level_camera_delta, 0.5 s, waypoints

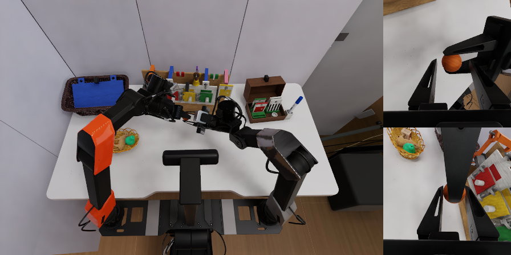R -20 683 441, -90 25 37, 23 -44 87, 29. L -27 673 438, 66 73 20, 72 -53 -45, 47. Camera 855, 0 87 50, 100 0 0

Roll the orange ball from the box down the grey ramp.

R500500500500500500471 L506510502500499501455
